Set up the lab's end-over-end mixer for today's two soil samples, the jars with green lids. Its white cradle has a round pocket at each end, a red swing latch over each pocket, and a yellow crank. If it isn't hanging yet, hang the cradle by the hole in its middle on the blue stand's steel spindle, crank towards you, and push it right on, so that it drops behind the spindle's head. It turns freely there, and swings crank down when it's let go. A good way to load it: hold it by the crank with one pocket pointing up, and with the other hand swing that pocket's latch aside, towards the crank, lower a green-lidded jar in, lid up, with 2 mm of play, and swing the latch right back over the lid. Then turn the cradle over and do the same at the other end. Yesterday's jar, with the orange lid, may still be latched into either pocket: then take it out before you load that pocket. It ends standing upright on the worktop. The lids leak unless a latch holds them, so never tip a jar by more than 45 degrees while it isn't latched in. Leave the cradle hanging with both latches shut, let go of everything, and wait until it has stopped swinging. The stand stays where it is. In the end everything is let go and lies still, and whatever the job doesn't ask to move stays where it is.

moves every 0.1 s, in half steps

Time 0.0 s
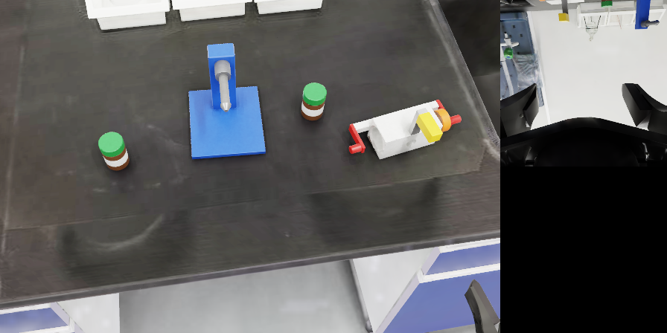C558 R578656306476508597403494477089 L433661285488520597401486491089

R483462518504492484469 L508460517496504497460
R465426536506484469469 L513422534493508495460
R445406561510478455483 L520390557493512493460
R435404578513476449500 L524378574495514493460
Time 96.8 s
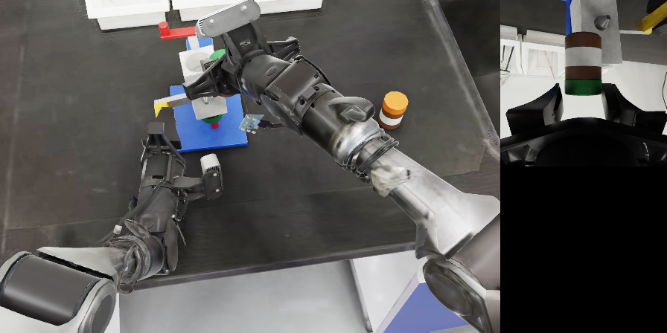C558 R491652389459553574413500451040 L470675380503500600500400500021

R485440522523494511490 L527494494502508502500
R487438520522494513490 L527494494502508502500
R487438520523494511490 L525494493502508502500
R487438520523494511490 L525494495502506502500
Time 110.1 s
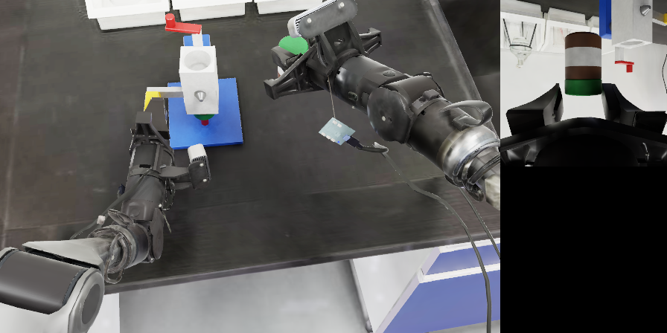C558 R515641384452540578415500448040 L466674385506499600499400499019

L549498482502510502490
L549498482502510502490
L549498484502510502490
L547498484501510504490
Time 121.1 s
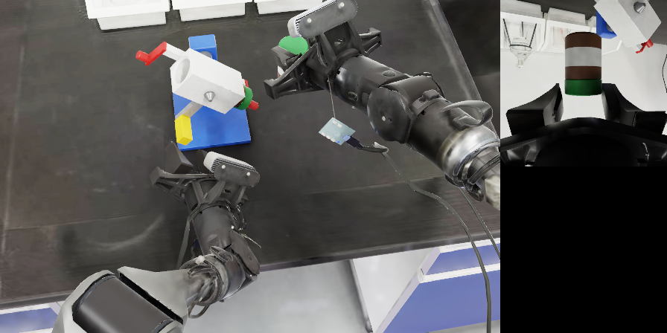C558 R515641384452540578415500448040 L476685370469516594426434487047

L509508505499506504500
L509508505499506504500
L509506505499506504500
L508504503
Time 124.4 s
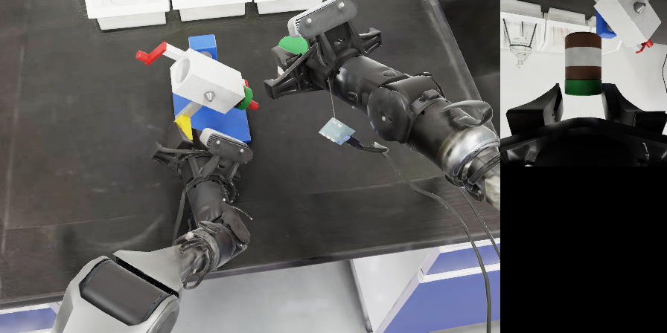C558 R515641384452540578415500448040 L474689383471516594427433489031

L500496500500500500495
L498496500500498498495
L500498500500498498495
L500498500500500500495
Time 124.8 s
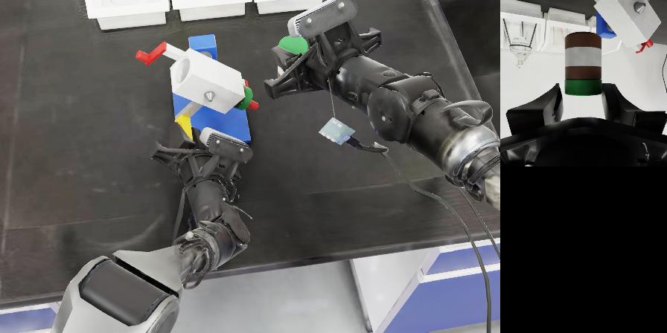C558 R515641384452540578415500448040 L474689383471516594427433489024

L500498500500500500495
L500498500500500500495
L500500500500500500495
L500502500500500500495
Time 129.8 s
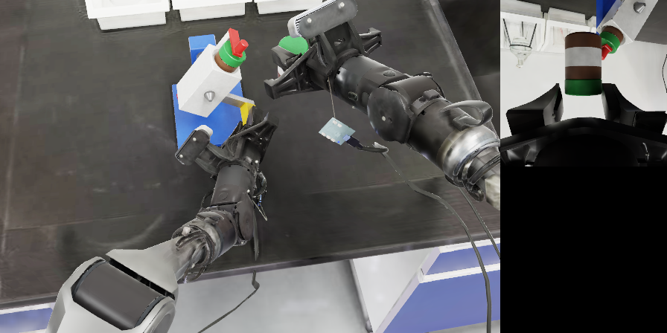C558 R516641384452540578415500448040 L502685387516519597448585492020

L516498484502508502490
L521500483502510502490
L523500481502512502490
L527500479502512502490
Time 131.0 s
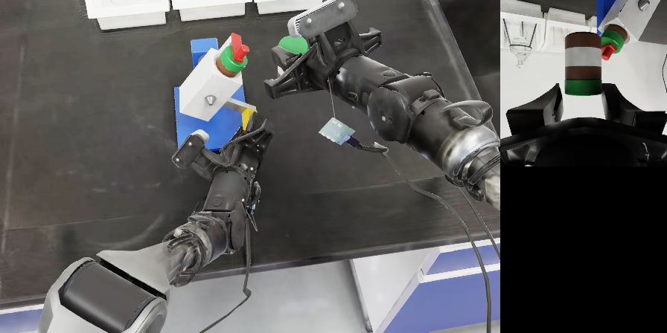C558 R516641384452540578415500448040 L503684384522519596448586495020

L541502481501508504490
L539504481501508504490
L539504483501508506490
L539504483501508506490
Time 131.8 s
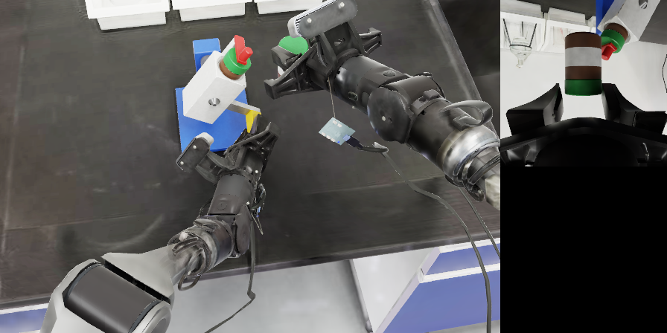C558 R516641384452540578415500448040 L505684382522518596449586495020

L521504493501506506490
L513504496501504504490
L506502499
hold
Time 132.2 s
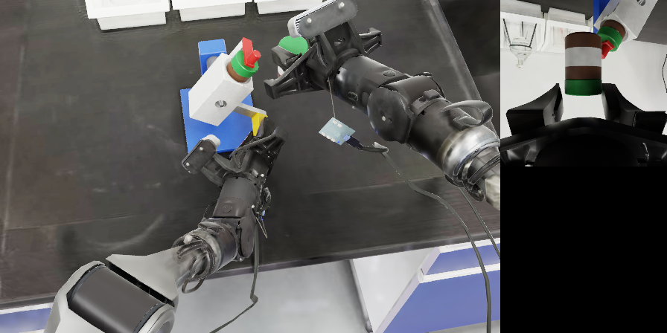C558 R516641384452540578415500448040 L507684381523518595447585497020

hold
hold
hold
L502500500500504500490
L506500499500506500490
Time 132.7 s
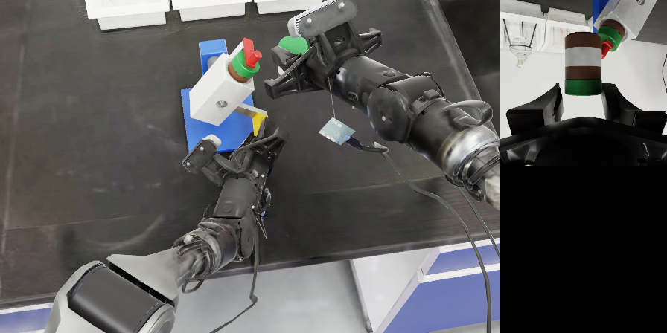C558 R516641384452540578415500448040 L508684381525518595447585498020

L506500497500508500490
L506500497500510500490
L505500497498508500490
L504500499498506500490
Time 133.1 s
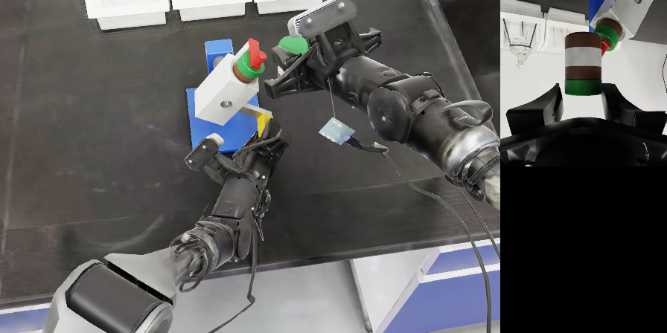C558 R516641384452540578415500448040 L510685381530518594446584501020

hold
hold
L494500503
L489500505
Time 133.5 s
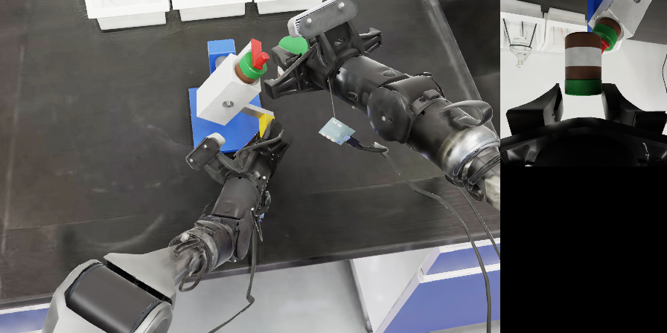C558 R516641384452540578415500448040 L510685381531518593446584502020

L487500508498496498490
L483500510498494498490
L480498513498494498490
L479498517498494498490
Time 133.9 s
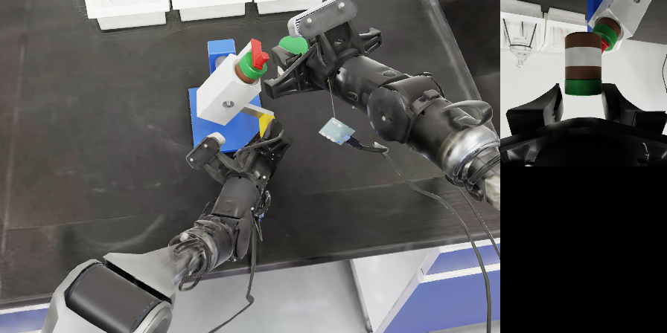C558 R516641384452540578415500448040 L510685381531518593446584502020

L479498519499494496490
L477498521499494496490
L475498519499494496490
L475498517499494496490
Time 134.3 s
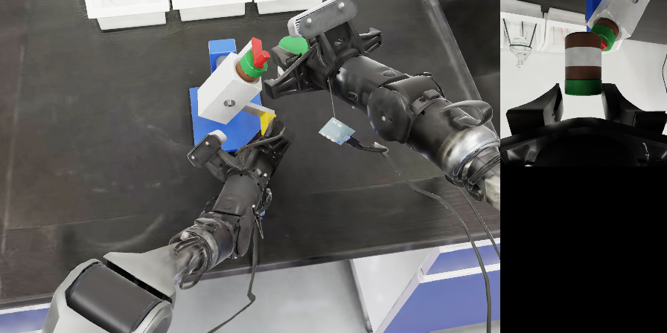C558 R516641384452540578415500448040 L511685382532519593446584502020

L473498517501494496490
L473498517501494496490
L473498517501492496490
L476498515499492496490
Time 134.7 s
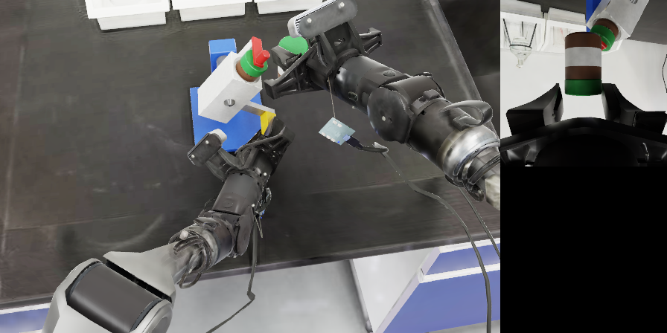C558 R516641384452540578415500448040 L511685382532518593446584502020

L476498511499494496490
L479498509498494498490
L479498509501494496490
L479498507500494498490
L483498506
L485498506
L485498506
L487498504
L487498504
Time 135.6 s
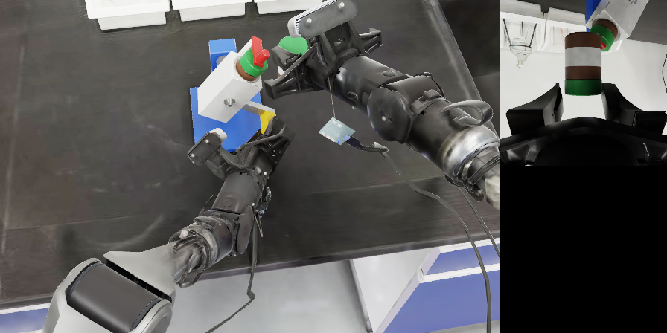C558 R516641384452540578415500448040 L511685382532519593445584502020

L489498505
L489498505
L492498503
L492498503
L492498503
L492498503
L494498503
L494498503
L494498503
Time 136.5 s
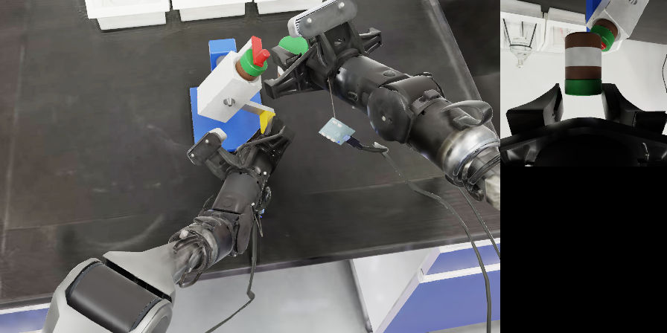C558 R516641384452540578415500448040 L511685382532519593445583502020

L494500503
L496500501
L496500501
L496500501
L496500501
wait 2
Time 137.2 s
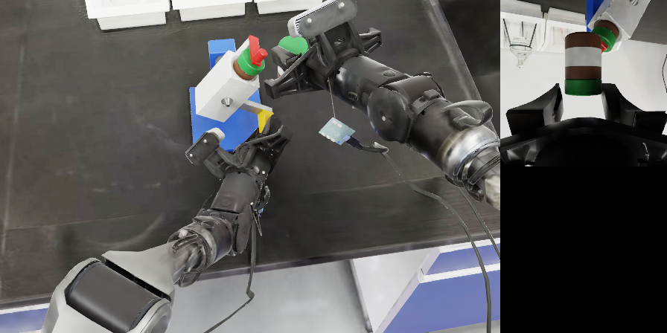C558 R516641384452540578415500448040 L510685383531518593445584502020

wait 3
L504504501
L506506503502500500490
L506508501
L508508497
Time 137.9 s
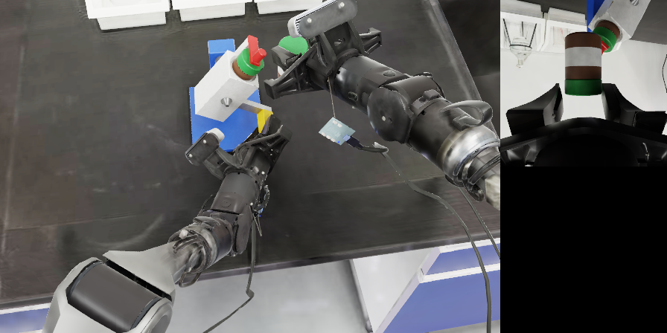C558 R516641384452540578415500448040 L510685383531517594445584503020

L509508493
L510508489
L510508485
L513510482
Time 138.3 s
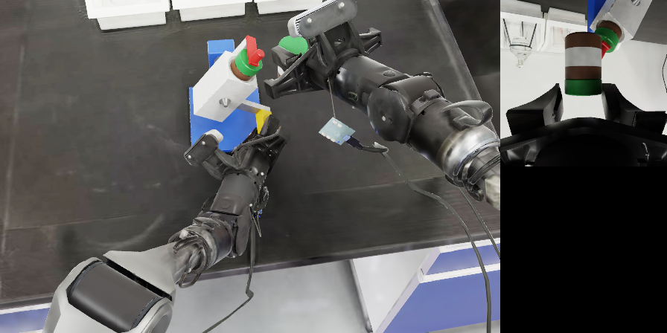C558 R516641384452540578415500448040 L509685383530516594446584503020

L515510480
L515508480
L517508482
L516508484
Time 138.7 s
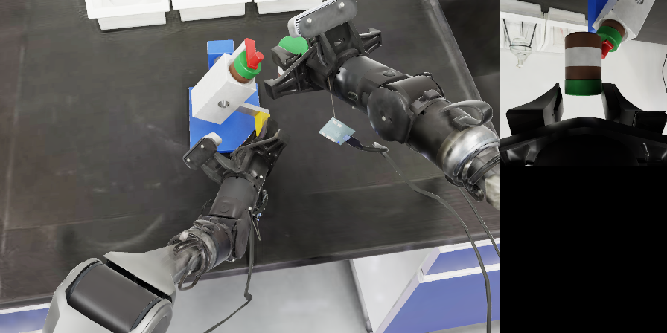C558 R516641384452540578415500448040 L509685382529516594445584503020

L518506488494502499490
L517502492494502499490
L517500492492502499490
L517498494492504501490
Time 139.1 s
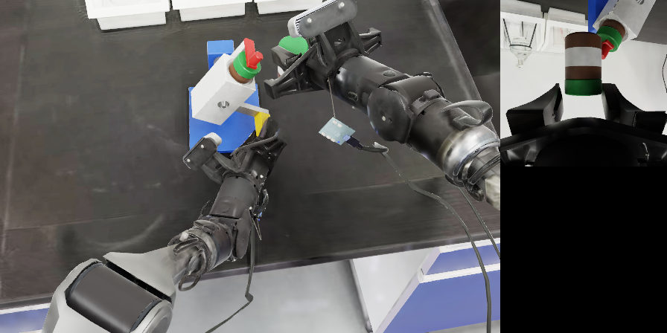C558 R516641384452540578415500448040 L509685382529517594446584502020

L517498494494504501490
L517500494496504501490
L517500496
L517500496
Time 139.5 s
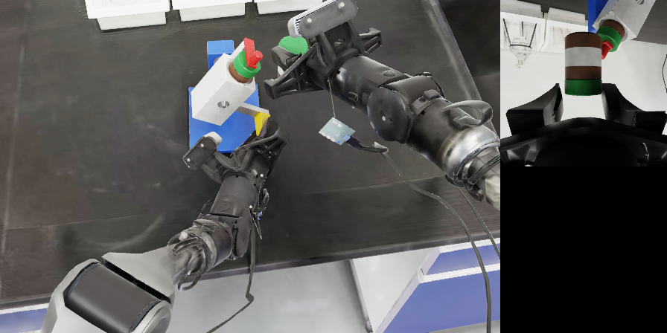C558 R516641384452540578415500448040 L509685382529518594446584500020

L517500494
L515500494
L515500494
L513500496
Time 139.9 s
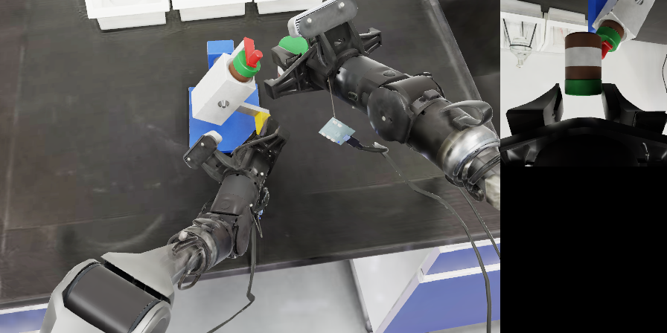C558 R516641384452540578415500448040 L509684382529519594447585499020

L513500496
L513500496
L511502495
L511502495
L509502495
L506502497
L505500497
L505500497
L505502497
L504500499
L504500499
L504500499
L504500499
L504500499
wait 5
L502500502
L501500504
L501500506
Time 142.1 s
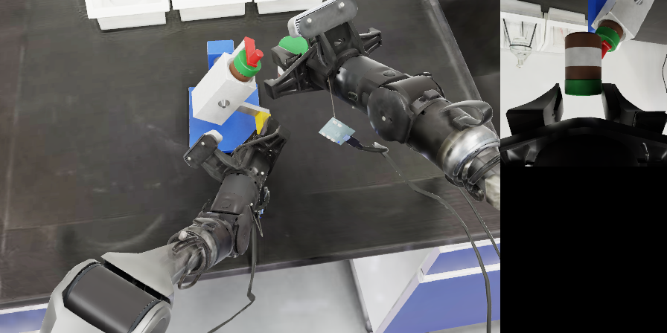C558 R516641384452540578415500448040 L509684382529520594447584499020

L499500508
L499500508
L499500508
L499500506
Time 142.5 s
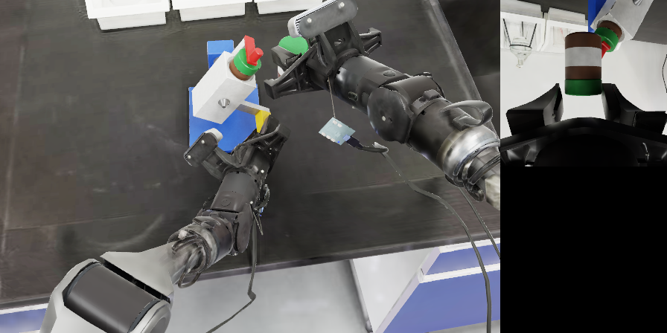C558 R516641384452540578415500448040 L509684382529520594447585498020

L497500506
L497500504
L499500504
L499500504
hold
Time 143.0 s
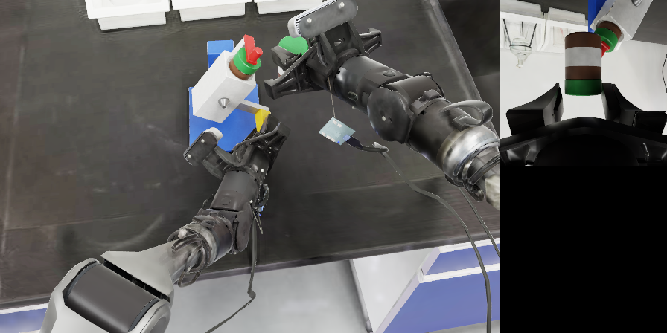C558 R516641384452540578415500448040 L509684383529520594447585499020

hold
hold
hold
hold
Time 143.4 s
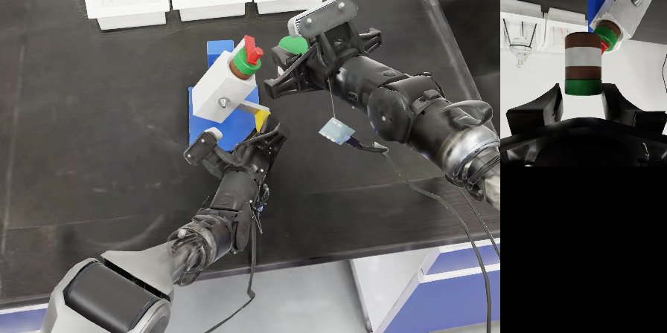C558 R516641384452540578415500448040 L509685383529520594446584499020

hold
L488508498502492514508
L478516497502484529500
L468526498501484549500
L464532497499486563500
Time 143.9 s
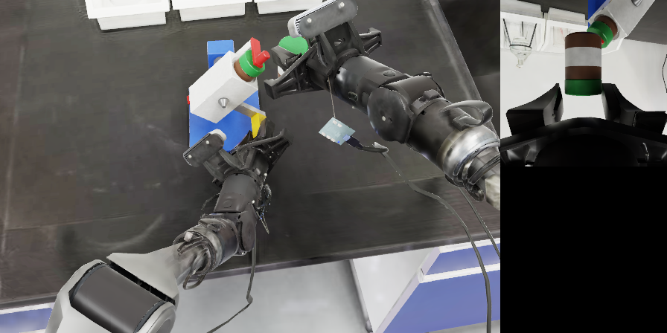C558 R516641384452540578415500448040 L507687383522523595435576497020

L458534498498490570500
L454534498496490574500
L452528497496492574500
L450524495494492574500
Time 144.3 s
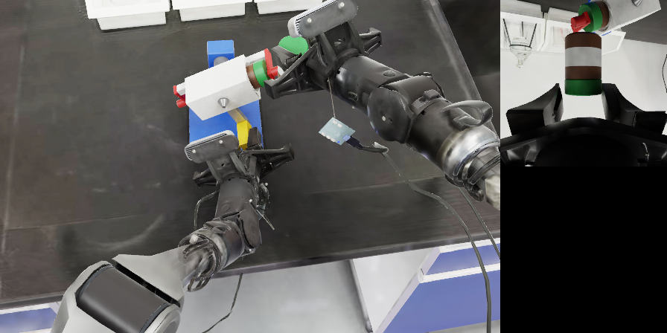C558 R516641384452540578415500448040 L499692382507530595408539495020

L448518495496494574500
L448514495496494574500
L448508495498494574500
L446504495500494575500
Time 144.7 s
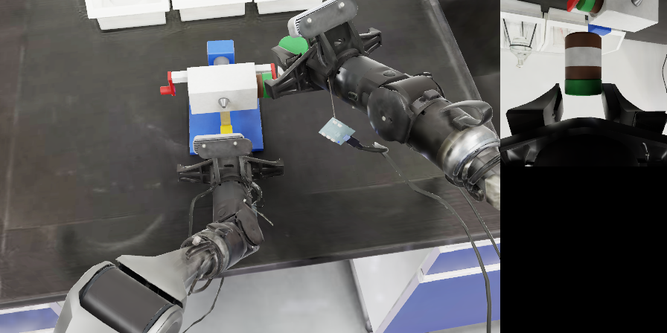C558 R516641384452540578415500448040 L491693382493531595400497494020

L448496495502496573500
L450492495504498573500
L452486493504500575500
L452484493504500575500
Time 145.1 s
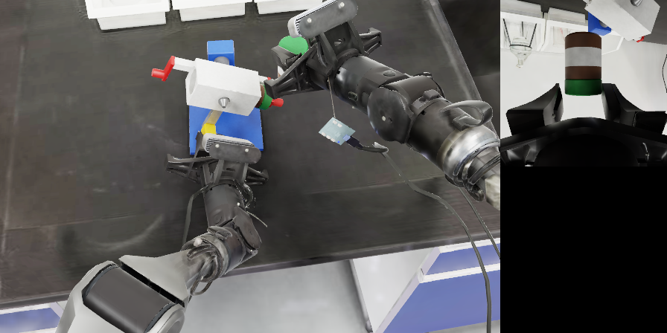C558 R516641384452540578415500448040 L484691381482523595410457493020

L454480494504502577500
L456476494504504575500
L462472495510512576500
L469470494512520576500
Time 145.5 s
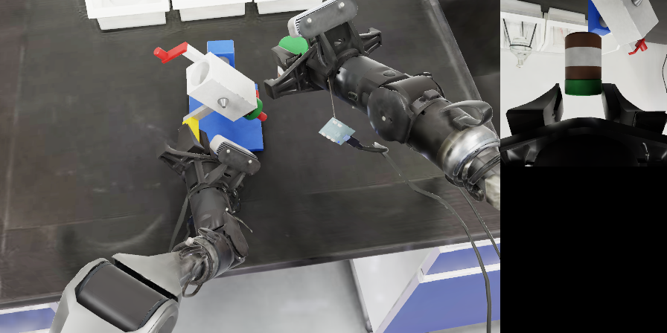C558 R516641384452540578415500448040 L478686381478512597433426494020

L475466494510522576500
L479464493506520575500
L483462492506526575500
L487460490508536576500
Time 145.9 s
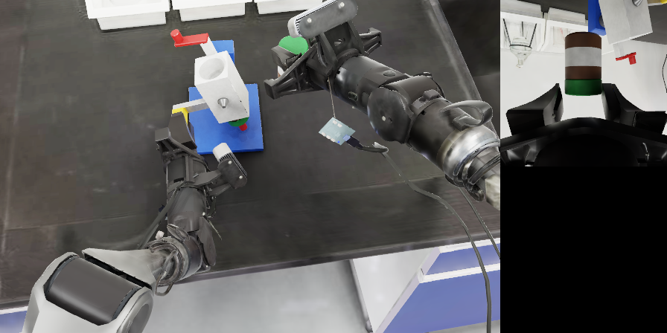C558 R516641384452540578415500448040 L474679381493501600475403499020

L489466490506532561500
L491476491503524549500
L493490491500512526500
L491500493499504510500
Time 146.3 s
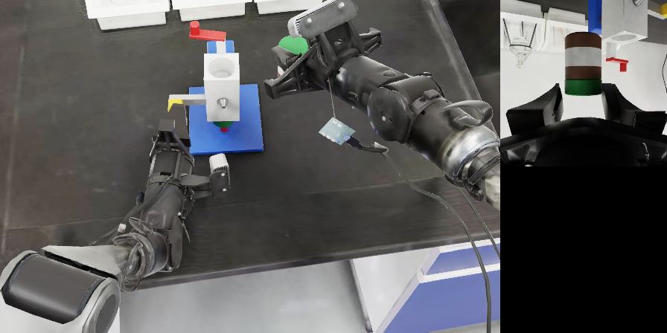C558 R516641384452540578415500448040 L474674381508498600502400498020

L491506493
L491508493497498495500
L491508493497498494500
L491508493497498494500
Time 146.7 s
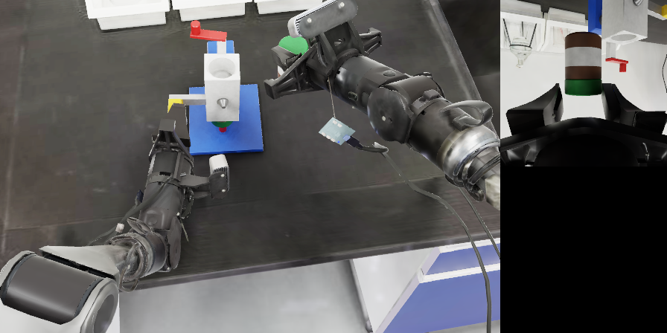C558 R516641384452540578415500448040 L474674381509498600503400498020

L491508495497498494500
L490508497
L490506499
L492504499
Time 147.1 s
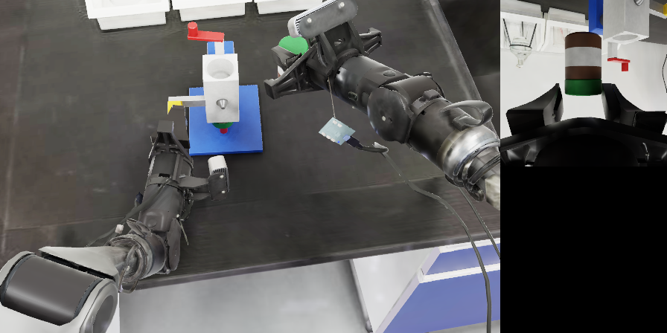C558 R516641384452540578415500448040 L474674380510499600501400499020

L492504499
L492504499
L494502499
L496502499
hold
R482496502
R461494503498498500490
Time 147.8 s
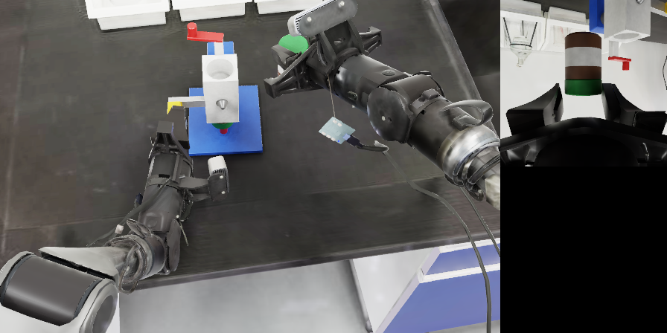C558 R515640385453539579414500449040 L474674380510499600501400499020

R445492503
R435502501494496497490
R435508501495498495490
R437508501
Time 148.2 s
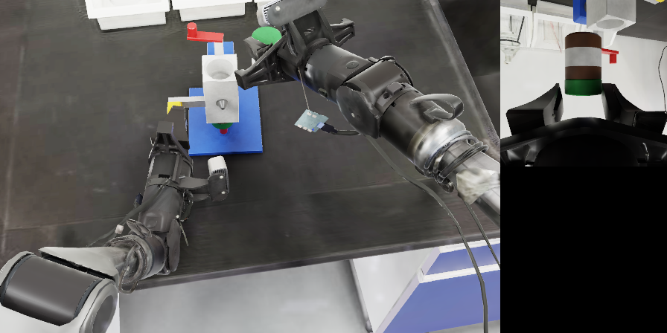C558 R505638385452540578415499447040 L474674380510499600501400499020

R441504504498504498490
R441502504
R447502505502506498490
R453504508503506496490
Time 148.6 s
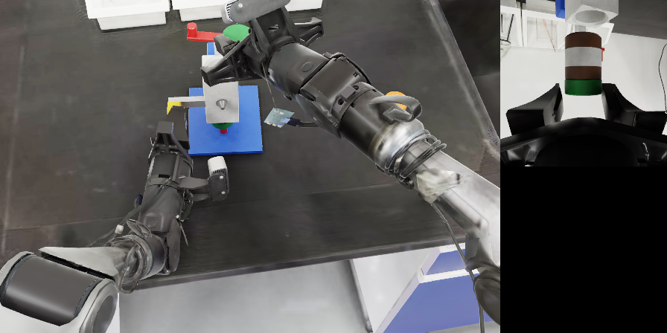C558 R495638386453539579414499449040 L474674380510499600501400499020

R464508513503506496490
R473512517503504496490
R483516518
R490514517
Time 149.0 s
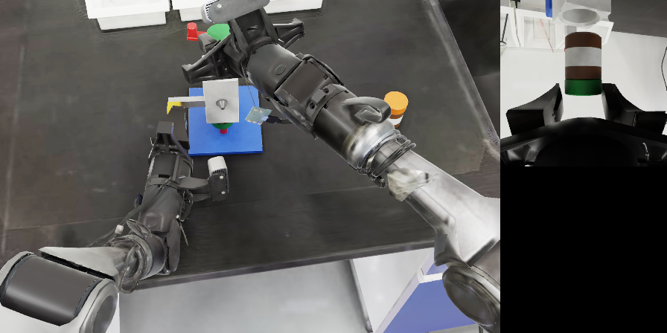C558 R491640389454539580413498451040 L474674380510499600501400499020

R492510515
R497504510
R499502508
R499500510
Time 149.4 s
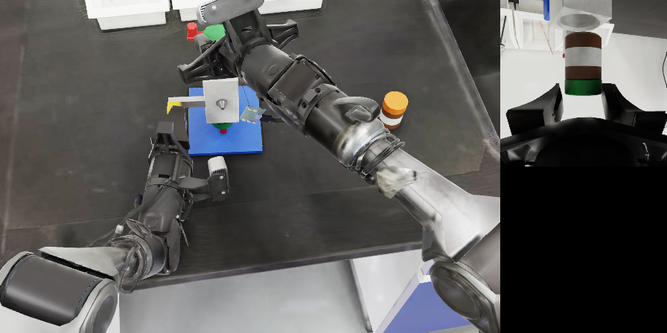C558 R489643391454539580413499451040 L474674380510499600501400499020

R496502512
R498504512
R501500506
R506496503
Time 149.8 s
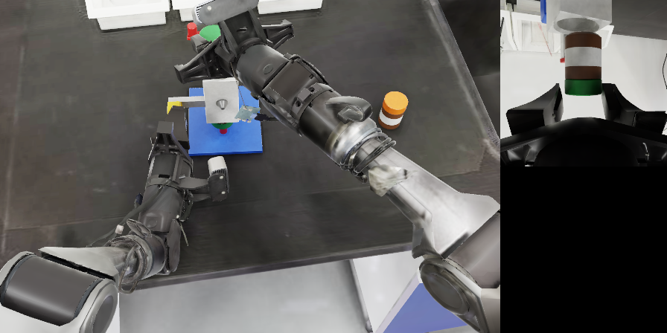C558 R488644393454539580413499451040 L474674380510499600501400499020

R506492501
R506490501
R506490501
R508490501
R506492501
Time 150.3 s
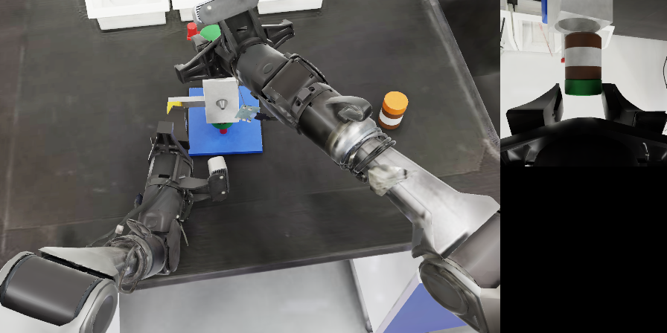C558 R488644393455540580413499451040 L474674380510499600501400499020

R506492501
R504492501
R502492500
R502492500
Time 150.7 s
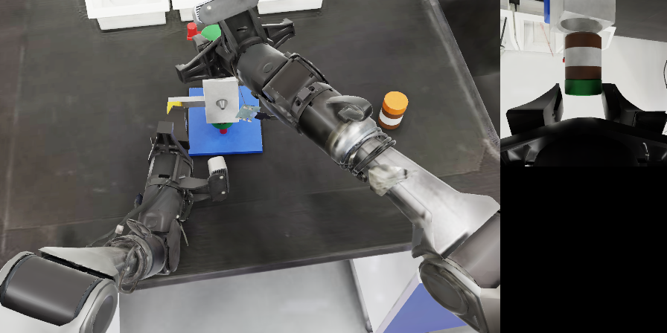C558 R488644393455540580413500451040 L474674380510499600501400499020

R502494500
R500494500
R500496500
hold
hold
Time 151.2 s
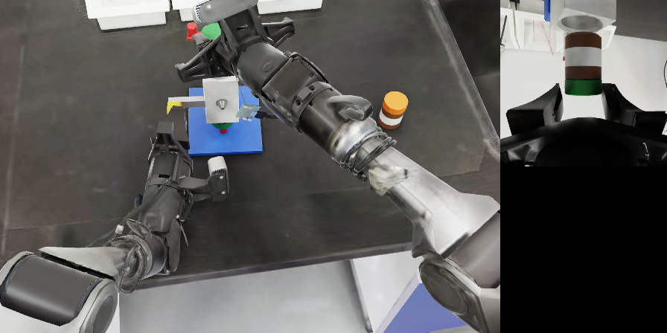C558 R488644393455540580413501451040 L474674380510499600501400499020

hold
R504500501500500500509
R508500501
R506506501
R504510501
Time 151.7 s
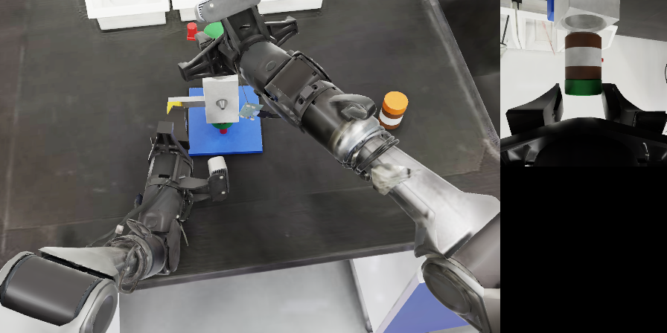C558 R489644393456540580413501451040 L474674380510499600501400499020

R500516500
R498520500
R498524500
R496528499
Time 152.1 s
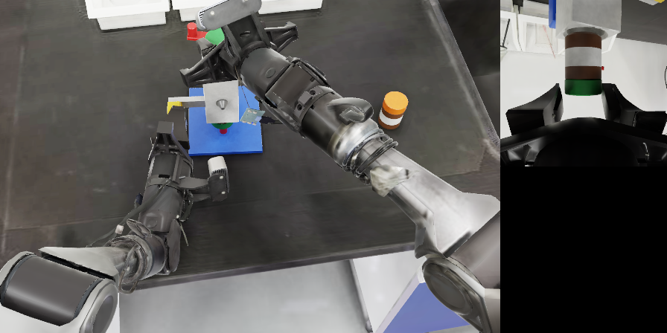C558 R490647393456540580413502451040 L474674380510499600501400499020

R496530499
R496532499
R496534499
R498536498
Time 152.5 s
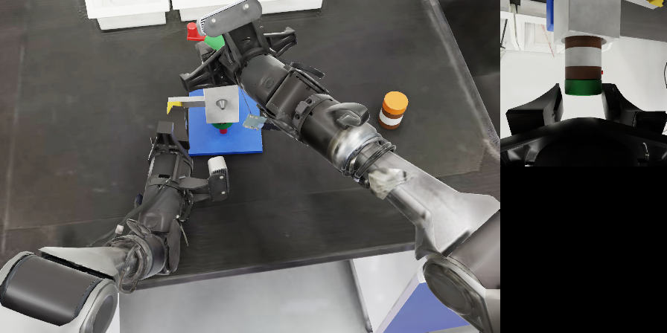C558 R489648393455537581413501451040 L474674380510499600501400499020

R500540498
R500546500
R500552500492500499500
R500556500492502497500
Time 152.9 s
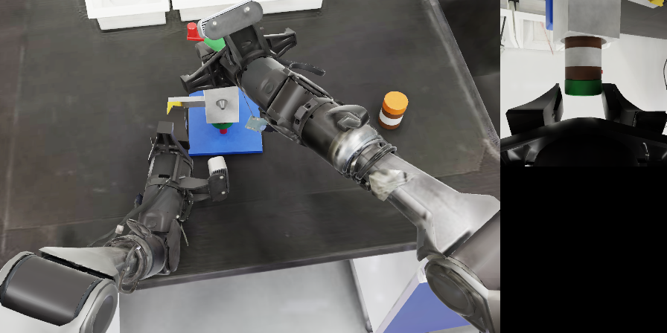C558 R489648393454535582413502450040 L474674380510499600501400499020

R500558500490502497500
R502558500490502497500
R502558498490502497500
R502558498488502496500
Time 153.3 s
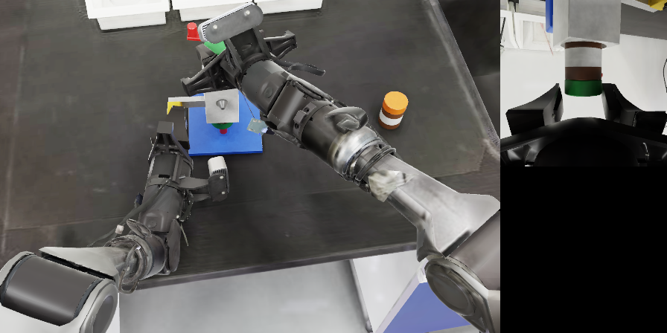C558 R489650393454535582413501451040 L474674380510499600501400499020

R502550500490502497500
R500538500492502497500
R502534500492502497500
R502528500494502497500
